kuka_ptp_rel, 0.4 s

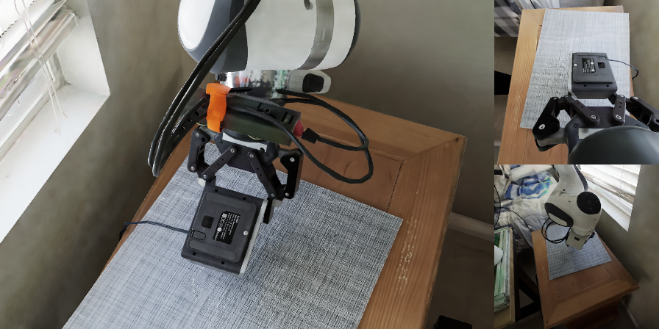R joints -42 35 24 -134 29 151 44, 435 -56 69, -2 49 -87, 100 -3 -4, 79. Camera 278 353 748, 20 -57 -80, -94 -33 0

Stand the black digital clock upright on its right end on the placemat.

PTP_REL {A1 19.84, A2 -6.99, A3 -12.78, A4 -4.07, A5 -16.51, A6 4.39, A7 23.17}
GRIP(38.1)
